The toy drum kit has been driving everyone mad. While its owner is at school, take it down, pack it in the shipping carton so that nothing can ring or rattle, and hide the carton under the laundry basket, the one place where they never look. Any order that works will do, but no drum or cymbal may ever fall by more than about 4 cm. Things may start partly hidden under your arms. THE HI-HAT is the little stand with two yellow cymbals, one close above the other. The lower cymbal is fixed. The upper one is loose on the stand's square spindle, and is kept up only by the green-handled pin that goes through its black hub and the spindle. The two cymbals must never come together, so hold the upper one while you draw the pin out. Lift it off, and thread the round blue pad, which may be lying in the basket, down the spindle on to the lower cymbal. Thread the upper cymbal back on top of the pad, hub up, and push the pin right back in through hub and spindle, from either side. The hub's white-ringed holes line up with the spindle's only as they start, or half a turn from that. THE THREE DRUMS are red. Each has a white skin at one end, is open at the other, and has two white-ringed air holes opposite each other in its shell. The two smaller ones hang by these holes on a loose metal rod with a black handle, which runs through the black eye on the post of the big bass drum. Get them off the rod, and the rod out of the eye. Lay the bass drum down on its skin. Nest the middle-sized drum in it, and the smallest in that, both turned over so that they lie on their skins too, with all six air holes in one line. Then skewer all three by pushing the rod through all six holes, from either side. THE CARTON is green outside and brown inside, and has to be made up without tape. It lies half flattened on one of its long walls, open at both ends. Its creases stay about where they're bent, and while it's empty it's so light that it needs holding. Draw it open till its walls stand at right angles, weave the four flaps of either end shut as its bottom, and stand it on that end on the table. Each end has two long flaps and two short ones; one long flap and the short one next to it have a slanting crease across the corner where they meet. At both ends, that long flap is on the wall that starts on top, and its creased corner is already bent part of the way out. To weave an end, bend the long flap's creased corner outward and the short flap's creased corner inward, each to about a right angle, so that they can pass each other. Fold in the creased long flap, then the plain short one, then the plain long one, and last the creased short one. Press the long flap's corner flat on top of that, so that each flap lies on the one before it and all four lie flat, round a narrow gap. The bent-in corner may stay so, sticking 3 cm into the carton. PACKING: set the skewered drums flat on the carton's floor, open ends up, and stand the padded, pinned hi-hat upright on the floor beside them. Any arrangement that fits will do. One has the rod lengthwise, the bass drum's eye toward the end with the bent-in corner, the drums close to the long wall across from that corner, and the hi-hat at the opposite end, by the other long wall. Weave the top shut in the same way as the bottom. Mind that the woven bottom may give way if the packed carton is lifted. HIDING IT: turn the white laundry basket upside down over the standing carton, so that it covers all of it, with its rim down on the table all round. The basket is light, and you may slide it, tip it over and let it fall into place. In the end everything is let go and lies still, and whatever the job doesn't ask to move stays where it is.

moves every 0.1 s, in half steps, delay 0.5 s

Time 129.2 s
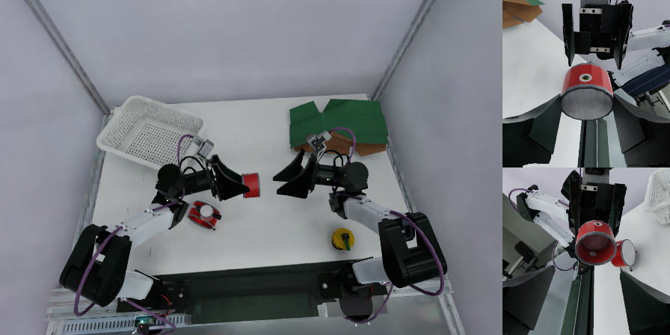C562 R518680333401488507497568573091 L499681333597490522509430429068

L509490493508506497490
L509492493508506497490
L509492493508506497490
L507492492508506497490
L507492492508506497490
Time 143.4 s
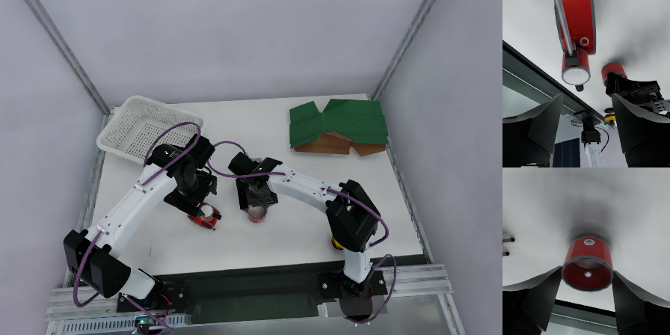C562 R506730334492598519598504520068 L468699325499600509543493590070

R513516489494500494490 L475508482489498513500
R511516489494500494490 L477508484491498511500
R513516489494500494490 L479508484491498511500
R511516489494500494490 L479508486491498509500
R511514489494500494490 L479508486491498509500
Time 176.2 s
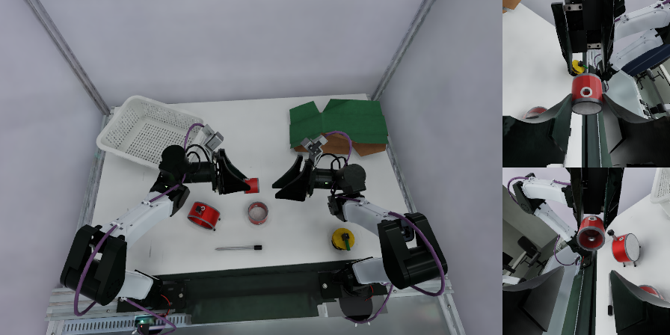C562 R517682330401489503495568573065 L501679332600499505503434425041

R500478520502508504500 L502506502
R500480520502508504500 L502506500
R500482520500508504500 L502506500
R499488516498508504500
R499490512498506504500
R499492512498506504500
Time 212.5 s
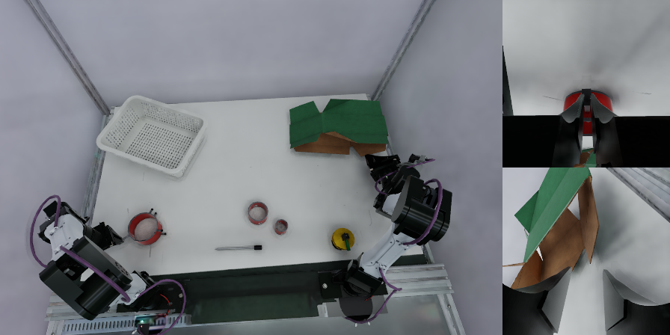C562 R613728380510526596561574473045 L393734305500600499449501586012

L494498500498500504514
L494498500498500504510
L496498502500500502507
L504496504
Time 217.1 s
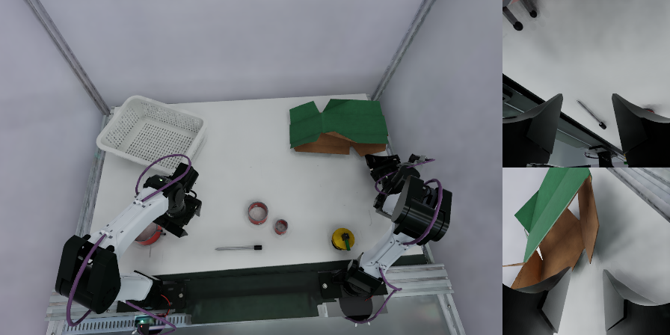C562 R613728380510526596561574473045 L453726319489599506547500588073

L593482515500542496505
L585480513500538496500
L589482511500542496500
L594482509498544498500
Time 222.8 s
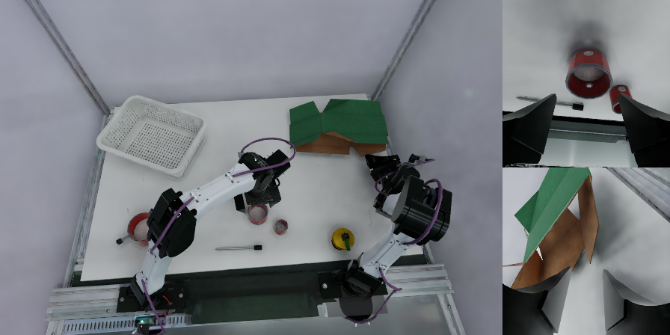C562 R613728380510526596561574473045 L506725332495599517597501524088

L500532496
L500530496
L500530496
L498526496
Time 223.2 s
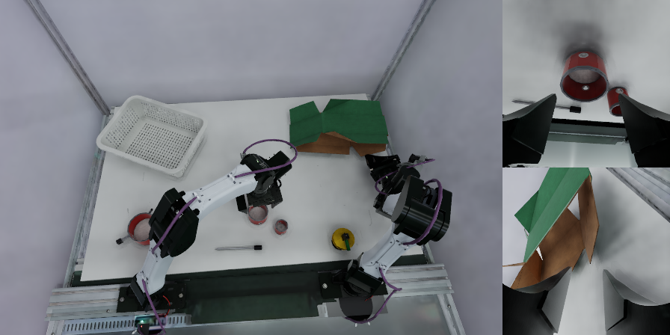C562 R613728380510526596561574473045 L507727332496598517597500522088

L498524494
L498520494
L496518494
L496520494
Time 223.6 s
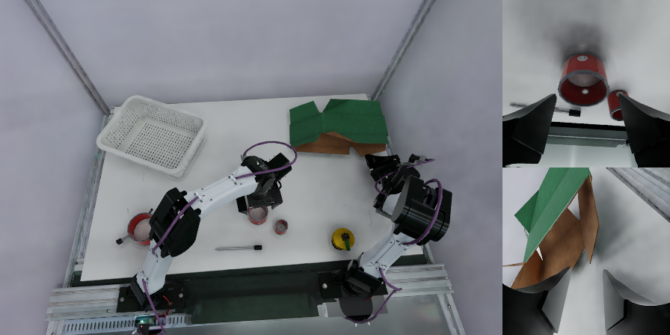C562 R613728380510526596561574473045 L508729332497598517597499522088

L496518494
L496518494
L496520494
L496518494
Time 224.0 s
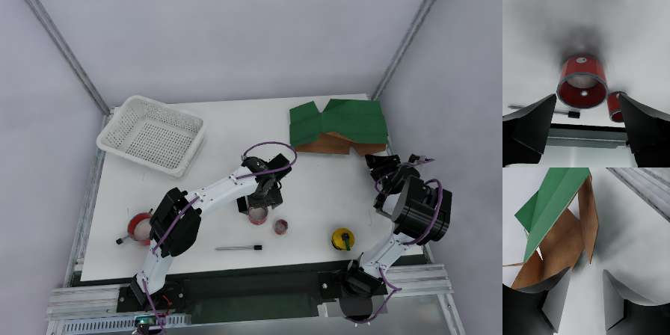C562 R613728380510526596561574473045 L508730332497598517598499522088

L496518494
L496518494
L496518494
L496518494
L496516494
L498512496
L500504498
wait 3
L500500498500500500460
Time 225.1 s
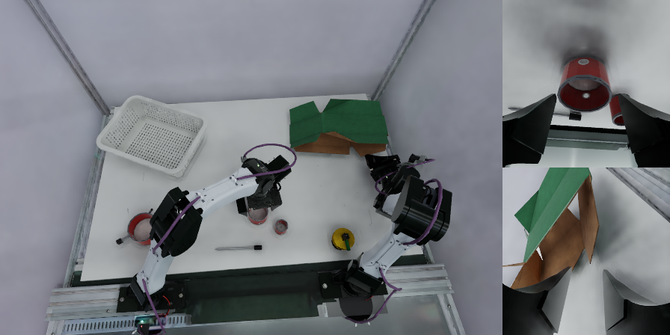C562 R613728380510526596561574473045 L507732332496599517598500522088

L500500498500500500460
L500500498500500500460
L502500500500500500460
L502500500500500500460
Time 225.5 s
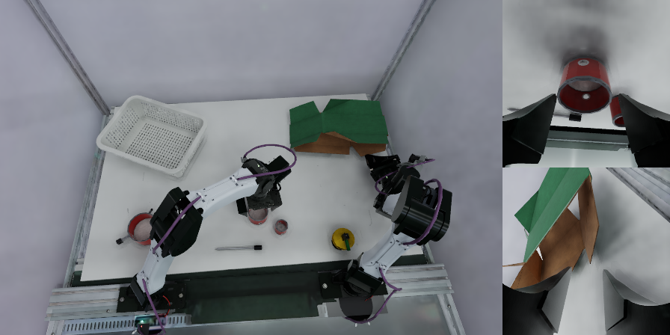C562 R613728380510526596561574473045 L507732332496599517598500522088

L502500498500500500460
hold
hold
hold
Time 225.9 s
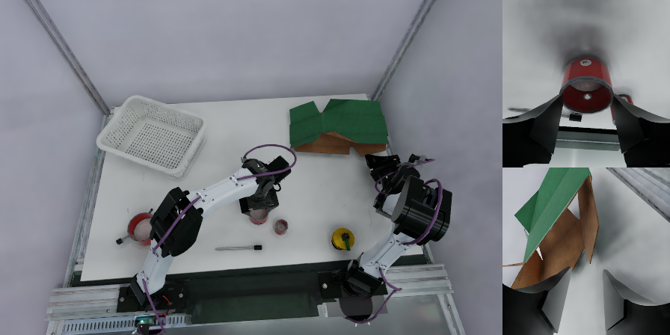C562 R613728380510526596561574473045 L507732332496599517598500522067

hold
L498484498
L494470498500502500490
L470450494500512500490
L445432490498520500490
L421428488500530498490
L403426489500534496490
L396432494502534494490
L398444498502536494490
L402456498502538494490
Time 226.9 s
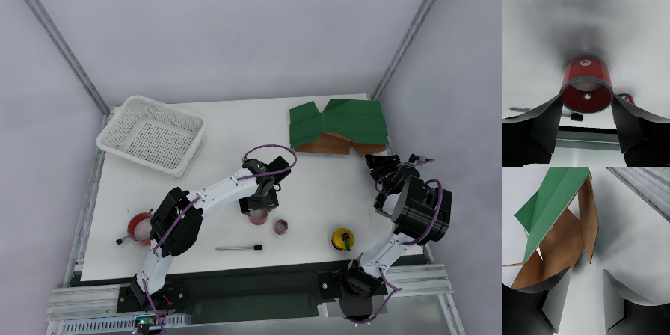C562 R613728380510526596561574473045 L507732331496599516598501519067

L408460497502540494490
L410460499504542494490
L410458499505542492490
L408458497505542492490
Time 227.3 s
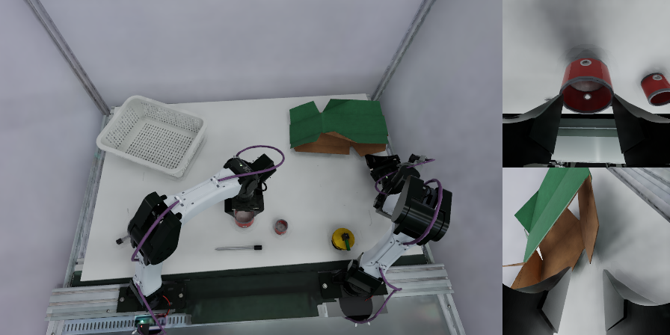C562 R613728380510526596561574473045 L493725327497599514600502503067

L406460497505542492490
L406462495504542494490
L406464491502544494490
L405466487502544496490
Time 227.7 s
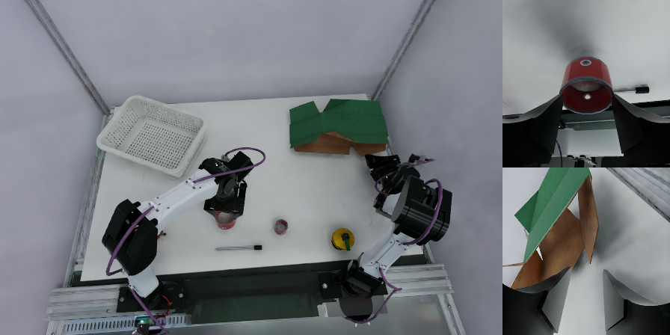C562 R613728380510526596561574473045 L479722325499599511599502485067

L401468482500544498490
L401468478498544498490
L402468476498546498490
L402470474498546498490
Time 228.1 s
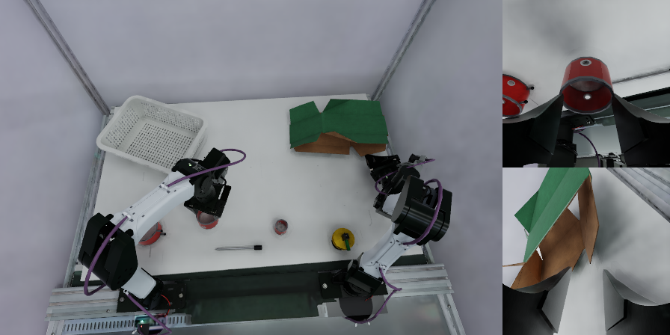C562 R613728380510526596561574473045 L465718324504599512595500468067

L404472473498546498490
L404478473498548498490
L406482473498548496490
L408488471498548496490
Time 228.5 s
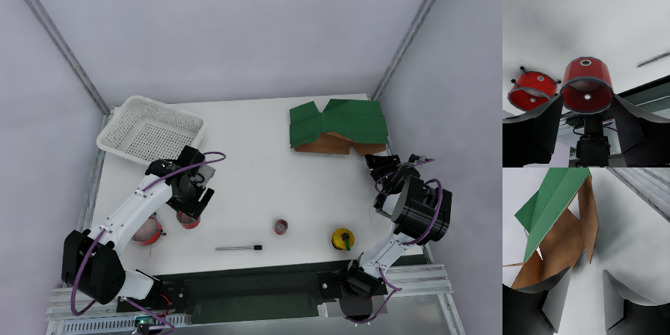C562 R613728380510526596561574473045 L451715323506599511587500451067

L418496472500546496490
L432502475502542494490
L448506478504536494490
L459504485505530492490
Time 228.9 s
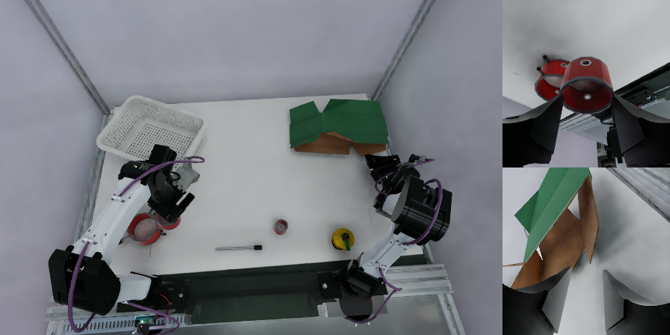C562 R613728380510526596561574473045 L436712321508599509577500436068

L467502487507526492490
L481498492506518494490
L485498493506514494490
L488498495506512494490
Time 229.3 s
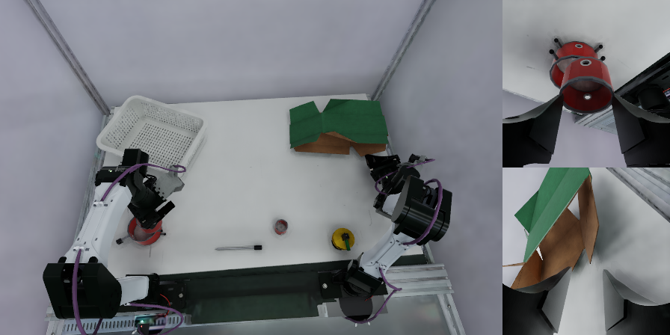C562 R613728380510526596561574473045 L422713318509599506565499424068

L484500495506508494490
L482500495506508494490
L484500497508506495490
L486498497508506495490
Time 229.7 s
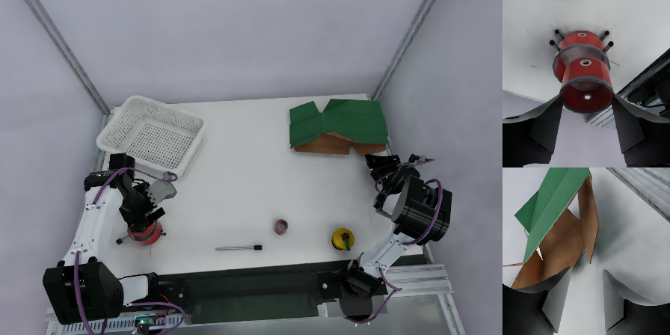C562 R613728380510526596561574473045 L417714316511599505556498417068

L492496497508504495490
L498492500506502494490
L502492500506500494490
L502492500506498494490
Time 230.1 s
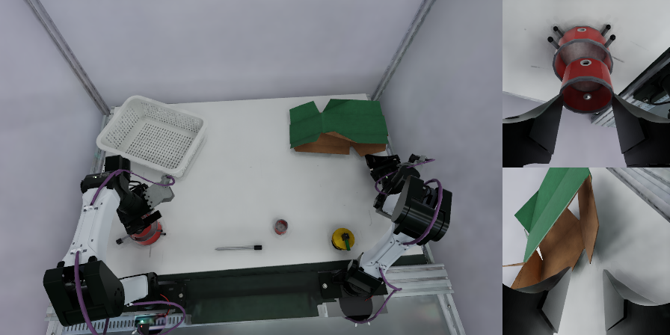C562 R613728380510526596561574473045 L414716316512599505552498414068

L502492498506498494490
L502492498506498494490
L502492498504498494490
L502492498504496494490
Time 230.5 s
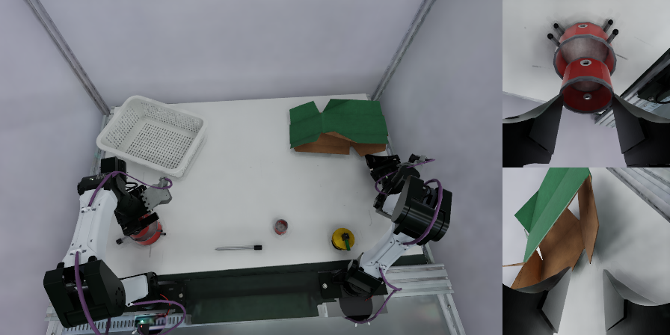C562 R613728380510526596561574473045 L413716315512599505549499413068

L502492498504496494490
L500492498504496494490
L500492498504496494490
L500492498504496494490
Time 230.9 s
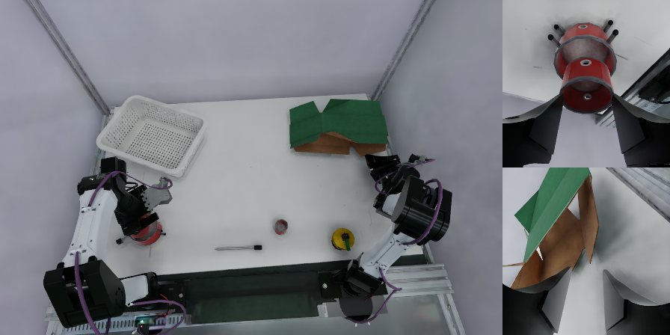C562 R613728380510526596561574473045 L413716316513599506548499412068

L502492498504496496490
L502492498504496496490
L502492498504496496490
L502492498504496496490
L502492498504496496490
L502492498504496496490
L502492498504496496490
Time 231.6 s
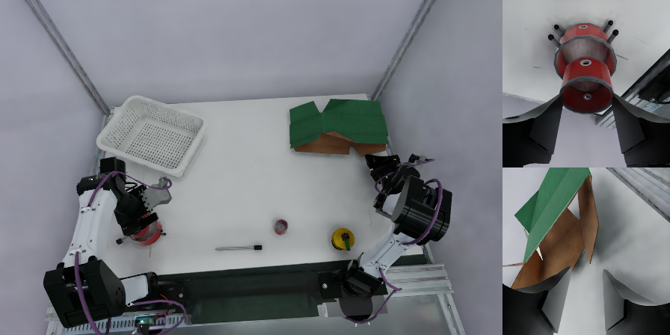C562 R613728380510526596561574473045 L413716316513599506548499413068

L502492498
L502494498
L500496498
L500496498
L500496498
L502496498
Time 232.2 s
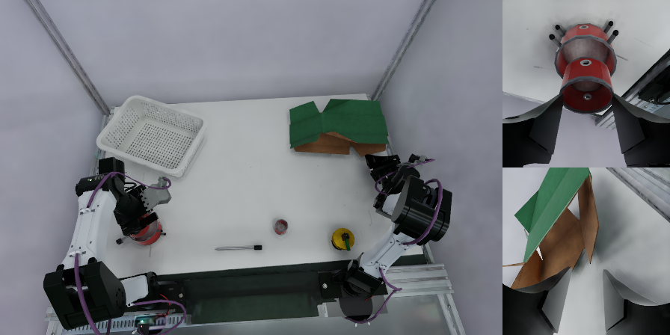C562 R613728380510526596561574473045 L413716316514599507549500413068

L502496498
L504498500
L506500502
L508508507500498500490
L511516509
L509528509500496500490
L512538507
L508542507
L505546508
L503544510
L503542508
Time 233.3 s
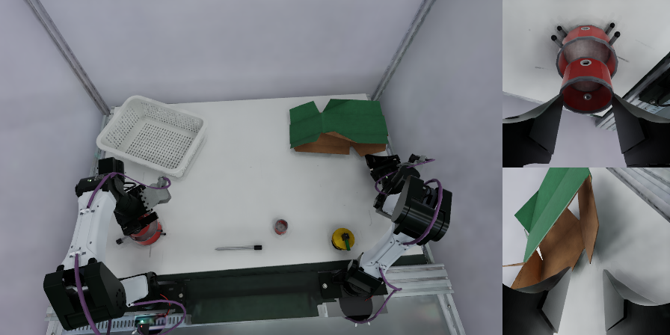C562 R613728380510526596561574473045 L413716316514599508549500413068

L503534510
L503528508
L503526508
L504526506
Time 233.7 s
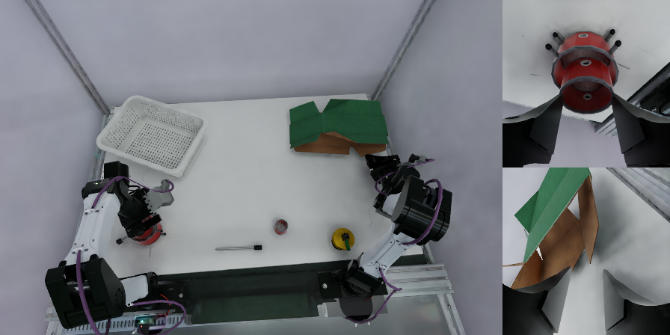C562 R613728380510526596561574473045 L414722316514599508550499413068

L506524504
L506522502
L506520502
L504516502
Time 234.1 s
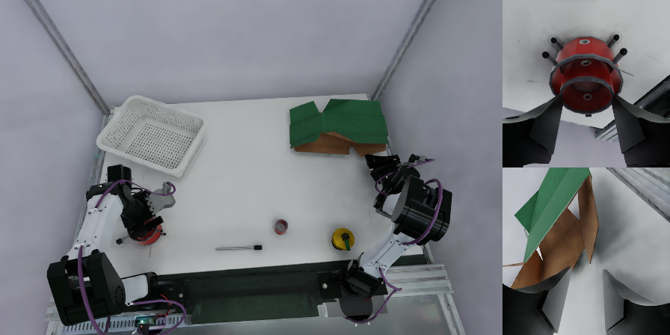C562 R613728380510526596561574473045 L413727316514599508550500413068

L504512502
L504510502
L504508500
L504508498
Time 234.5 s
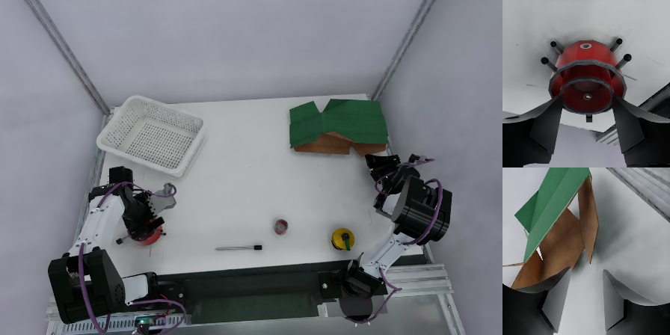C562 R613728380510526596561574473045 L413729317514599509550501413068

L506508498
L506508498
L504508496
L506508496
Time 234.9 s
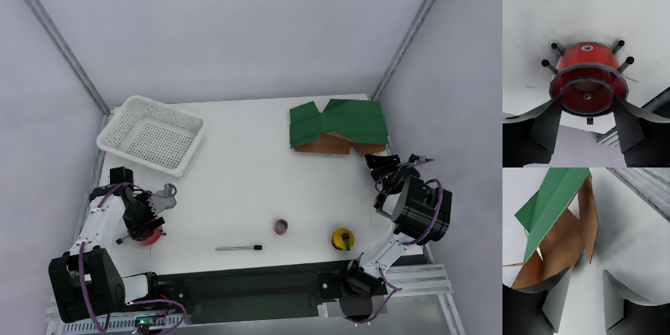C562 R613728380510526596561574473045 L413730317514599509550501413068

L506508496
L504508498
L504508498
L504508498
L506508498
L506508498
L504508498
L504508498
L504508498
L506508498
L506508496
L504506498
L504506498
L502504498
L502504498
L504504498
L502504498
L502504498
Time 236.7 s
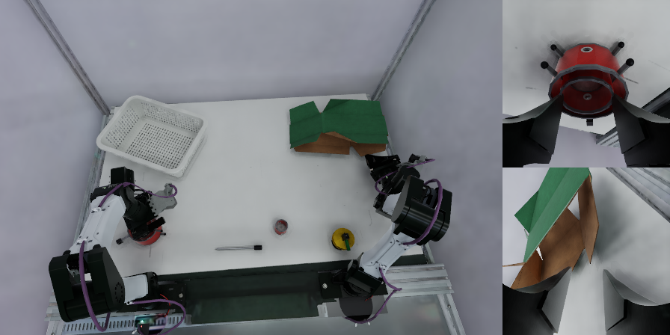C562 R613728380510526596561574473045 L414731317514599509550501414068

L502504498
L504504498
L502504498
L502504498
L502504498
L502504498
L502504498
L502504498
L502504498
L502504498
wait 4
L500500500500498502514
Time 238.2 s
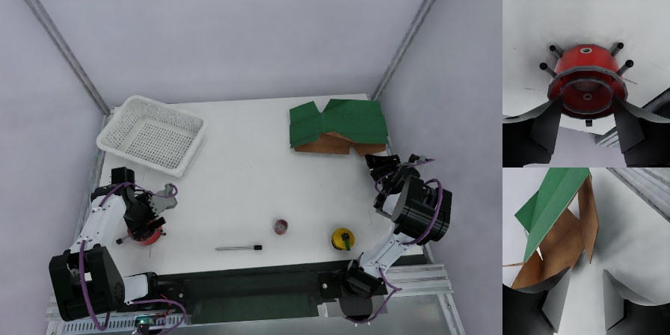C562 R613728380510526596561574473045 L414731317514599508551500414068

L500500500500500502505
L498500500500500502505
hold
hold
hold
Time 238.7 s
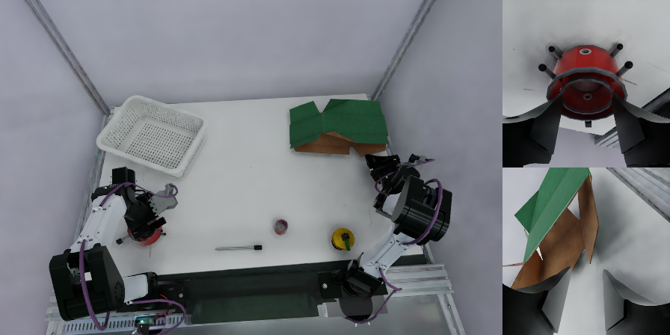C562 R613728380510526596561574473045 L414731317514599508551500414068

hold
hold
hold
hold
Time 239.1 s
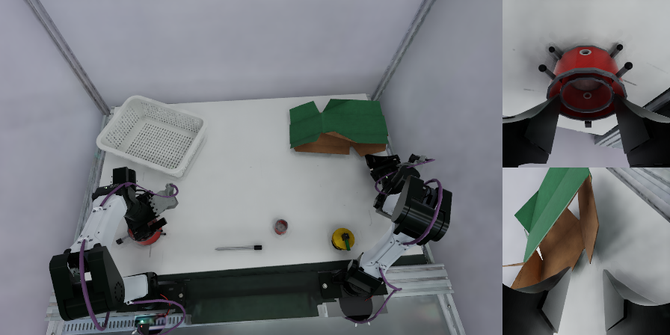C562 R613728380510526596561574473045 L414731317514599508551500414073

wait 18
L500494502502500500500
L500490504504500500500
L500480506510500501500
L499470510516500503500
L499454512518500503500
L501444510518500503500
L519444508512492501500
L538442507508486501500
L566452509504478498500
L582464508502470498500
L584474504502462496500
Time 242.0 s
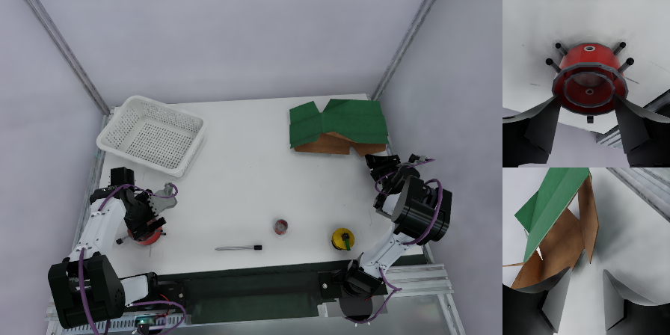C562 R613728380510526596561574473045 L414728318512598514551505414073

L586480505502456496500
L585480511504452496500
L591482517506450496500
L568482523508458497500
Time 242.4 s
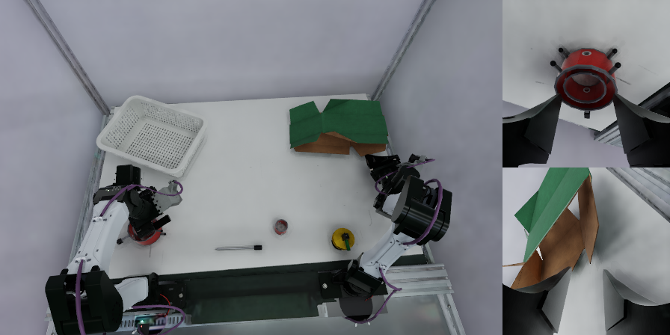C562 R613728380510526596561574473045 L420723318512598516553508415073

L570484525508456497500
L576484526508454497500
L592484527508454497500
L578484524510464495500
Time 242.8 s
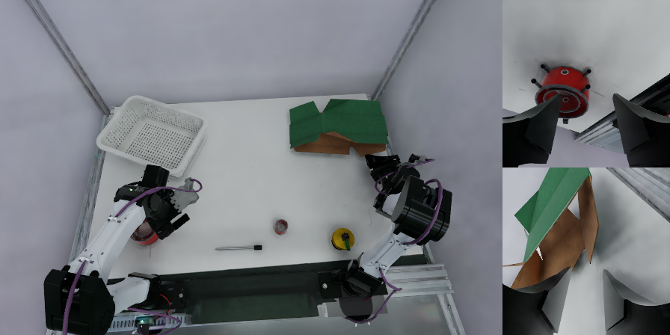C562 R613728380510526596561574473045 L434723316510598514562505422073

L576484524510460495500
L580484524510458495500
L598484526510456495500
L582486524509464493500
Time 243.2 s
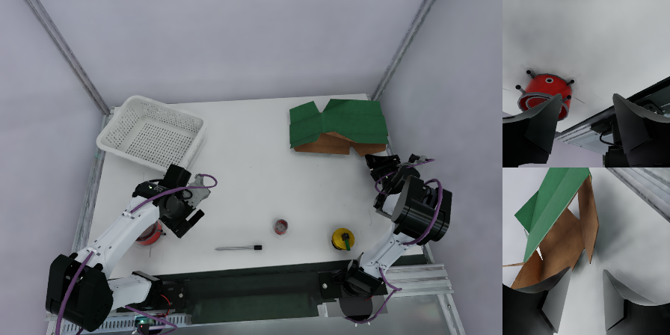C562 R613728380510526596561574473045 L445723316507599514574505433073

L581486522511462493500
L584484525511460493500
L600484524510458495500
L585486521508466495500
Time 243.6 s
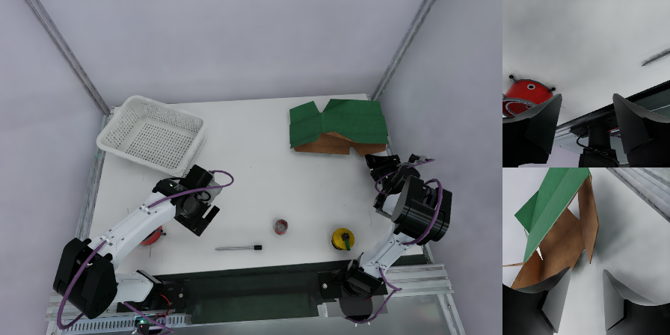C562 R613728380510526596561574473045 L456724316504599515582505443073

L579488516506464494493
L579486516506460494493
L595486515506458494495
L579488512506466496500
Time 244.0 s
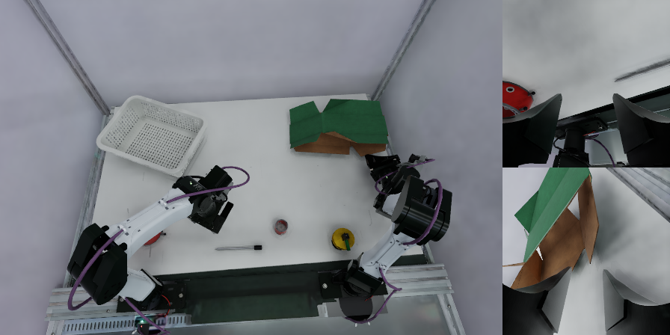C562 R613728380510526596561574473045 L468724317503599515589504455073

L575488510504466498500
L576486508504464498500
L591486511504460498500
L572488507504468498500
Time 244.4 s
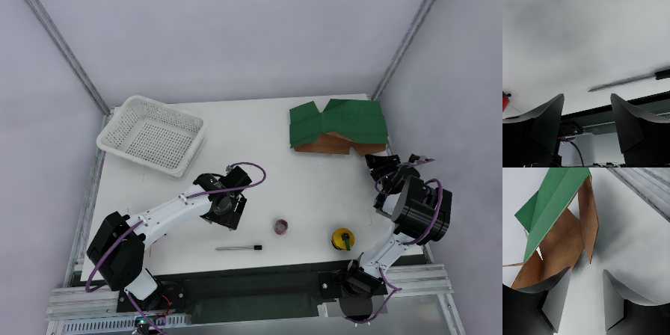C562 R613728380510526596561574473045 L480725318502599516595503468067

L570490505504466498500
L570488505504464500500
L588486509504460498500
L572490506504470498500
